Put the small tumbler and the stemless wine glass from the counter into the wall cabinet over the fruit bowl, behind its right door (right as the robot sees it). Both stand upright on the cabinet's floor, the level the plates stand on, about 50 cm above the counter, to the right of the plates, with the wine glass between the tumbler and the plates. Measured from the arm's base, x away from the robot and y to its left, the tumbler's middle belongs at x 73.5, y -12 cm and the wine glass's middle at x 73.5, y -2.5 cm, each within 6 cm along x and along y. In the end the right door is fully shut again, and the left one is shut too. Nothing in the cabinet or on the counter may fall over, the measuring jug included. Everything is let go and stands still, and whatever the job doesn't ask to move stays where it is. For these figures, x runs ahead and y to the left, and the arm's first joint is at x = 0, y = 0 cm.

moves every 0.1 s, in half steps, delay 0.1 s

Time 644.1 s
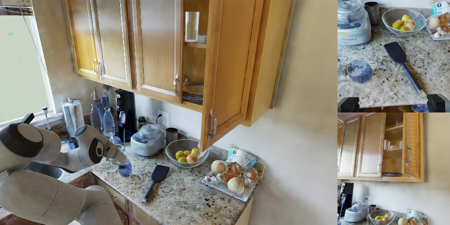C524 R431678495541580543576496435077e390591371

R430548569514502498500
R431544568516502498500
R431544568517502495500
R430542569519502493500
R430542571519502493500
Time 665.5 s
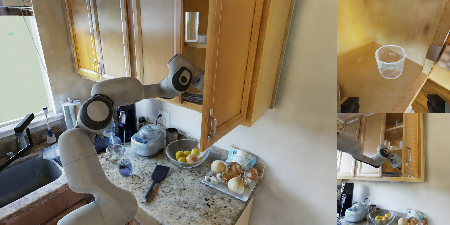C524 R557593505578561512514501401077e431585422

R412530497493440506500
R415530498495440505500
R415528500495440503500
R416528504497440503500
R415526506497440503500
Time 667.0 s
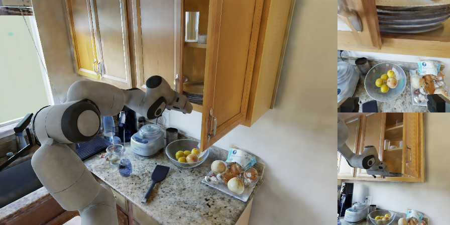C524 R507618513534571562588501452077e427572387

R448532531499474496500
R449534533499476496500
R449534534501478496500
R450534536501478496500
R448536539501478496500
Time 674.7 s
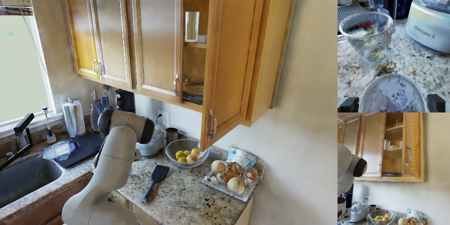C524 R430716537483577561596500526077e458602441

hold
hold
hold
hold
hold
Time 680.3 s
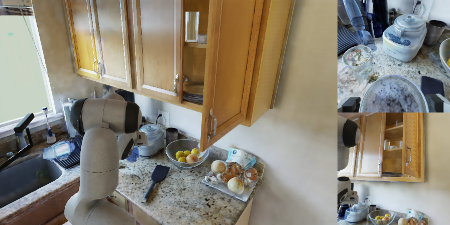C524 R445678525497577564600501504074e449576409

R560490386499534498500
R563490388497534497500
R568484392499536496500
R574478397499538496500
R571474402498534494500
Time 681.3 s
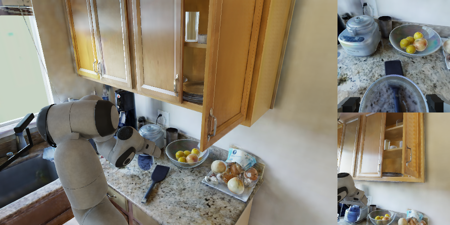C524 R470672500523576561592503461074e433572389

R604396449495554495500
R605384465495554495500
R604376478494554493500e329578511
R602376485494552493500e360574536
R603378489492550494500
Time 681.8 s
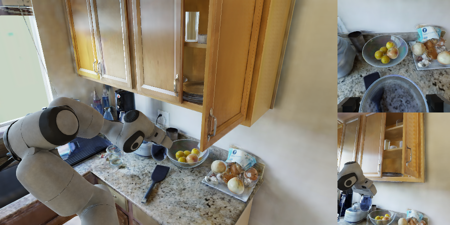C524 R489652496540576551576504436074e410577384

R602382493493544496500
R603386497493538498500
R602390501494532500500
R602392503494526502500
R605392505494522502500
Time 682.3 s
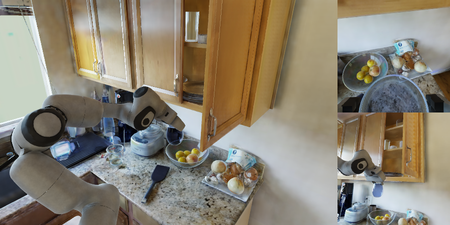C524 R509628497552575540559501420074e402583394

R603392507495518503500
R605392511495516505500
R606394515496514507500
R605396521498514507500
R606396523498514507500
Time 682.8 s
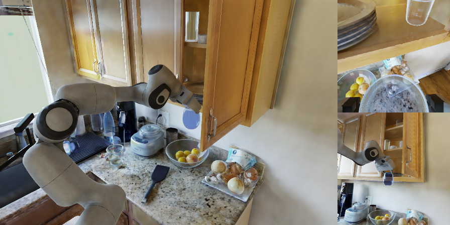C524 R531603497559574532549499413074e413581404

R604398526498512509500e626472528
R603396528498512509500e637474523
R593416537499506511500
R584432543501502510500
R559456540501500510500
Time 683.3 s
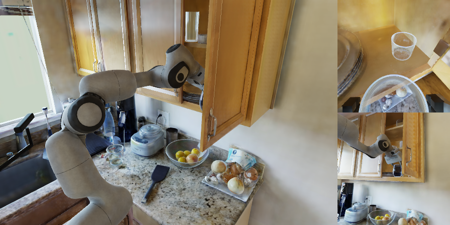C524 R550586500561574527543498410074e431578409

R548476547500496508500
R537494552498496507500
R528508550495496505500
R526520549493496506500
R523526546493494506500
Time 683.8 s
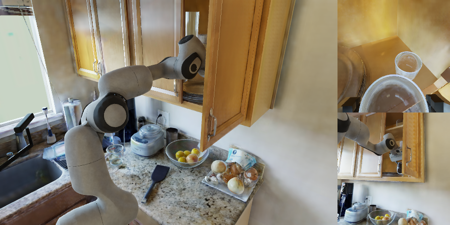C524 R560579507559574531544502410074e446578414

R522530544491494505500
R521534540491496505500
R518536537489496505500
R515534531491496505500
R513538525490496503500
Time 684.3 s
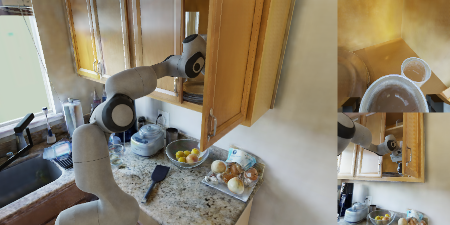C524 R563579512558574532546503411074e451582419

R512542522491496505500
R510548520491496505500
R512548520491496505500
R509544516493496504500
R506538515493496504500
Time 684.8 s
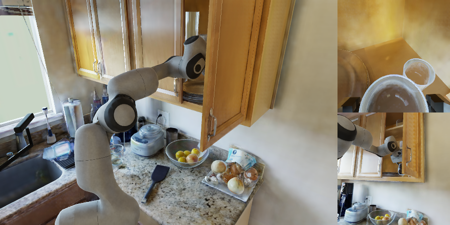C524 R565581514559575532546501411074e452583421

R506534515493496504500
R506534513495496503500
R506534513495496503500
R505530511495498503500
R504522507
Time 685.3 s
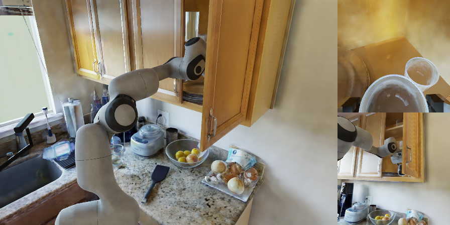C524 R566584515557576531547501412074e452584423

R501510504
hold
R496494499
R497492497
R497496497
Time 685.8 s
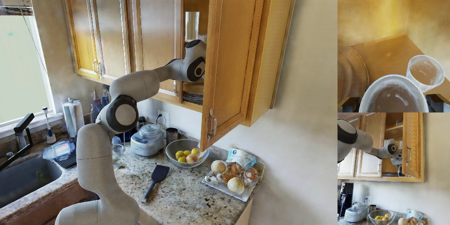C524 R566586516557576530547499412074e453585424

R499498496
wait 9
R498504501
R498504501
R498510501
R498516501
R498516501
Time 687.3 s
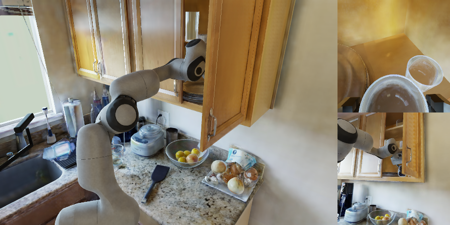C524 R566586516556577530547500412074e453585424

R500514500
R500510500500500500514
R502510499499500498505
R502510499499500498505
R502508499
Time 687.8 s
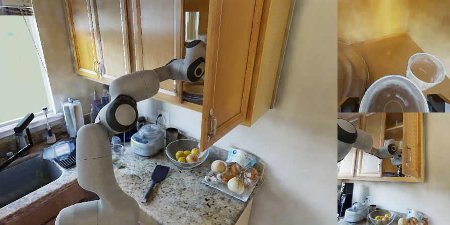C524 R565587516556577530547500412076e452585424

R502506499
R504504499
R501500498
R499494496
R492486494
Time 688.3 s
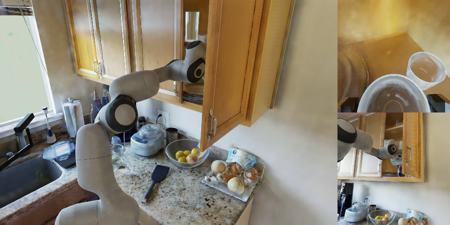C524 R565588516556577530547500412076e452585424

R490480492
R483472490
R480468487
R459470470
R440476454
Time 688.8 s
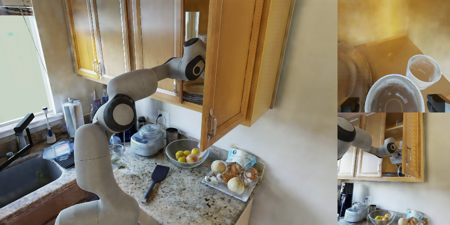C524 R563583515557576531548500412076e450583421

R423484446
R419498445505502503494
R441510460505502503494
R443522459508502500489e439474434
R443524457507502496489
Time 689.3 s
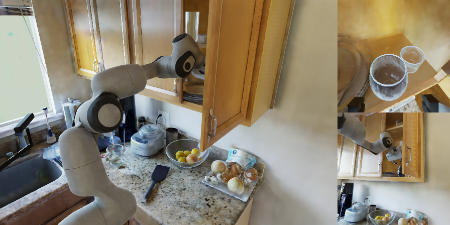C524 R551580506558576531548498412066e440577409

R434522447509506487489
R425516444510506483489
R423510438508508477489
R421506430507510473489
R419502422507510473489
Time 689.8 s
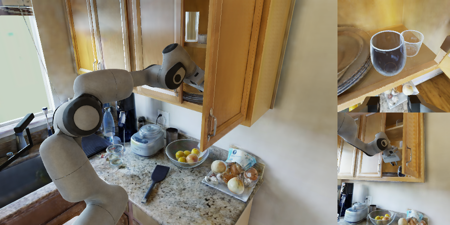C524 R540587499558573536550503413036e426575400

R420504420507510473489
R421502414507508473489
R424502411507506473491
R426502410510502475489
R429500405510500477496
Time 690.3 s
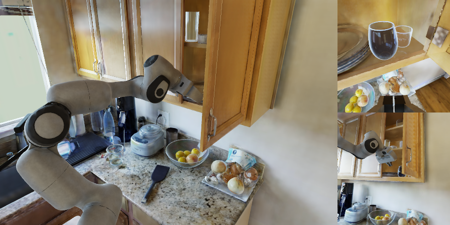C524 R527592486567564538549502413008e405582392

R432498402510498477495
R435496404511496478500
R440494400511492478500e423554407
R444492399511490478500
R446492399511488480500
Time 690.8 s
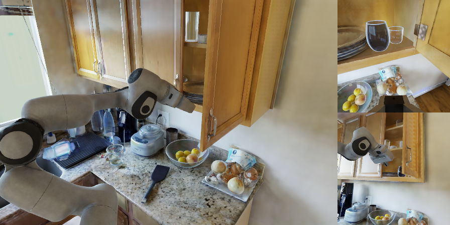C524 R519594472570556544552502415000e393588380

R451490397512486482500
R453488397512484482500
R456484398512484482500
R455484396512482482500
R455482396512482482500
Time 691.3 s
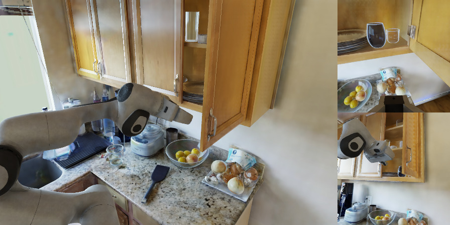C524 R513597455569549553561502420000e388594361

R455482396512482482500
R459482395514480484500
R461484393514478484500
R461484395512476484500
R470490396511472487500
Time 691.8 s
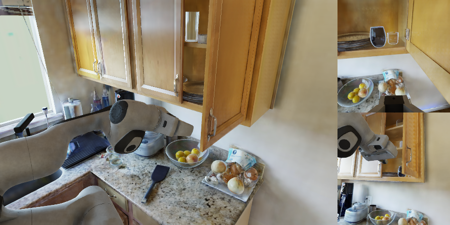C524 R510598437564542564570501429000e386605342

R478494396509466487500
R485494407508468490500
R497496412506466490500
R506498414504462491500
R521500416502460491500
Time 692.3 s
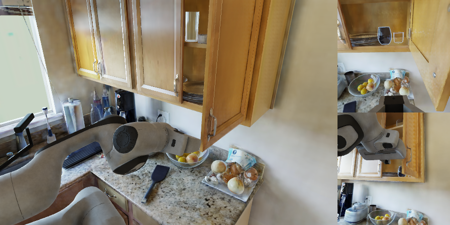C524 R511603420550539578584502446000e389618327

R531500417500456494500e539512454
R543496420501456496500e553492457
R553494419499456496500
R567494426495458497500
R579496431493458498500
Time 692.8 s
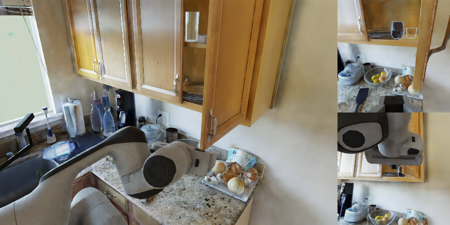C524 R516609410528538588595502469000e397619318

R591492461489462497500
R600486487485466498500
R589480501485474498500
R586476520483482498500
R583472529481488497500
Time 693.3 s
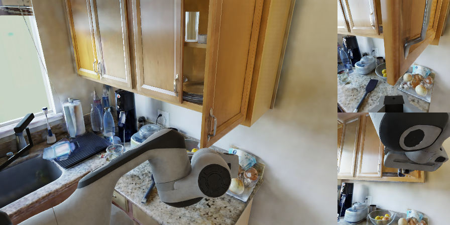C524 R529613409506542590600502493000e417610312

R580470534482492496500
R540470535486498495500
R500500500500500500500
R500500500500500500500
R496498486
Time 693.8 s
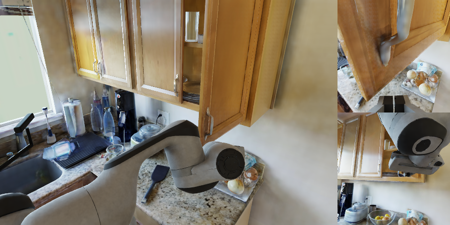C524 R532616417498549587600504500002e429602314

R501488481
R508478475505506497500
R510474475505506497500
R510472475505506497500
R510472475505506497500
R510474475505506497500
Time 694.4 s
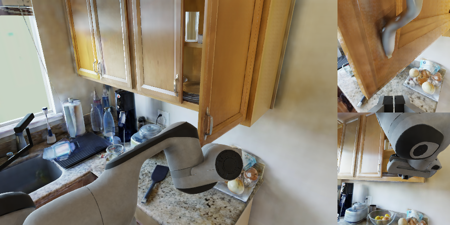C524 R531619418497549587600505501002e429602314

R507476479505504497500
R501484487
R499492496
hold
R497502503
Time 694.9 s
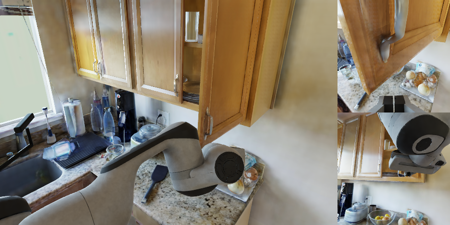C524 R532615415500547588600503498002e427603313

R497504505
R497504505
R504488499507488496500
R513472494516478491500
R518454499523472492500
R522440504528470495500
R511452511522478496500
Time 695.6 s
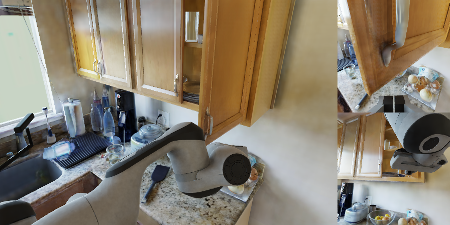C524 R533612415494542590600500506002e431605312

R500466516514486498500
R488482518508494498500
R483490515
R476492519504502499500
R471494524
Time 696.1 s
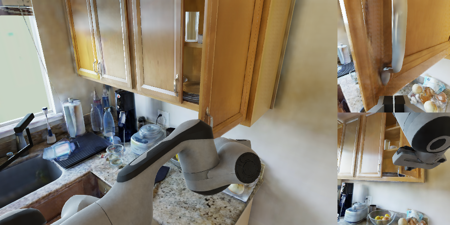C524 R533608417488537592599499514002e437606309

R462496535502510499500
R454498544502514499500
R445500556501520502500
R437502565501522502500
R436502571501522502500
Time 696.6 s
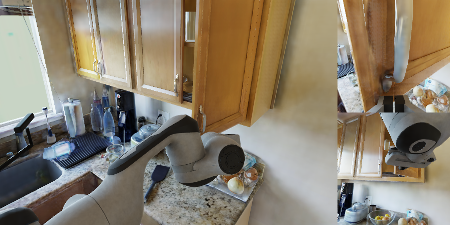C524 R526607426493537593600497509002e434606310

R437504573501522502500
R442504576501524504500
R446504577501524504500
R453504579501524504500
R456504582501522504500
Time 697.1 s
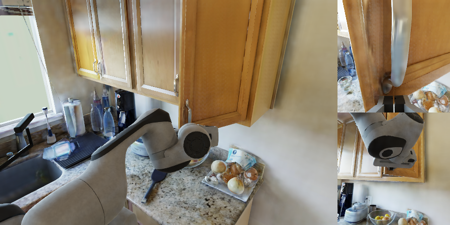C524 R516606439503538593600497498002e430604312

R464504589499522504500
R469506593499522504500
R475506598497522505500
R480506601497522503500
R486506603497522503500
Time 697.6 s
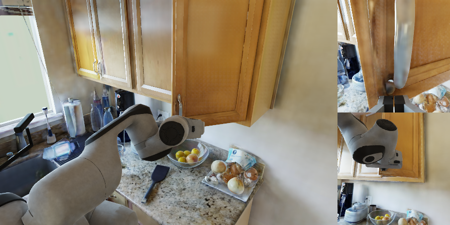C524 R508606455514537592599498486002e433596318

R491506604497522503500
R498504606495522505500
R503502611495522505500
R508500614495524503500
R513500617497524503500
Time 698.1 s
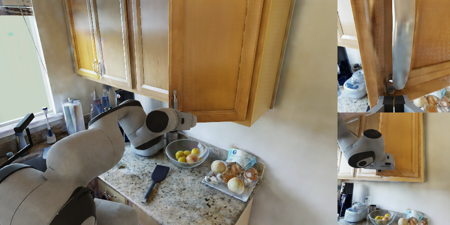C524 R505606470523539589597498476002e438586330

R519500617497524503500
R524500618499524502500
R529500616499524504500
R535500615499524502500
R543498613499524502500
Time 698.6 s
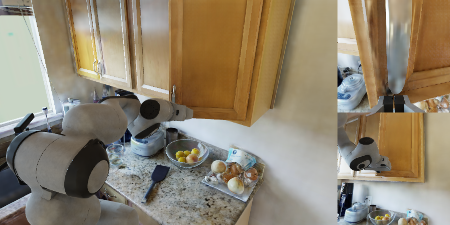C524 R505606489533541585594499465002e439575352

R547498614499526502500
R555498611501526504500
R559498610501524504500
R562500607501524504500
R565500601503522503500
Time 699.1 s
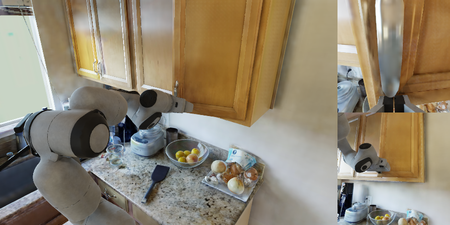C524 R510606505542543580589498454002e435571372

R554500579503518503500
R551498567503514505500
R546496556505512505500
R537496546505510505500
R534496541503508505500
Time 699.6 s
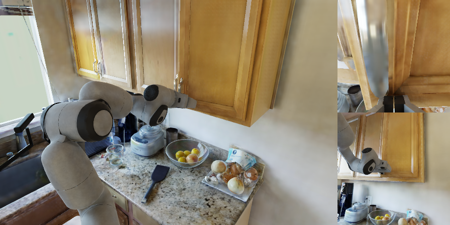C524 R518606517550543575584497446002e434571389

R528496536503506505500
R525494531503506505500
R521494523503504505500
R518494522503504505500
R518494522503504505500
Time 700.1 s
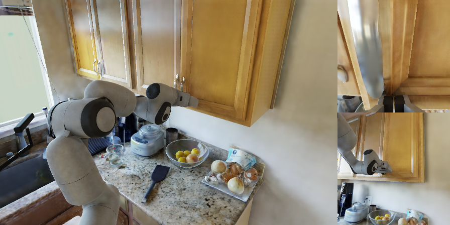C524 R521606521552543574582498443002e435572395

R518494522503504505500
R518494522501504504500
R515494517
R512494513
R508494508
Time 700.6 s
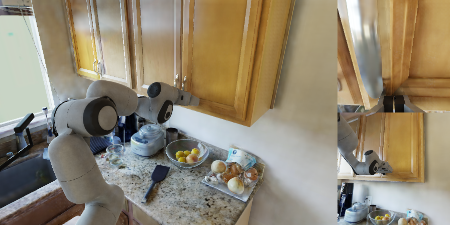C524 R522606524553543573581498442002e436573398

R508494506
R507494504
R507494504
R505494505
R505496503
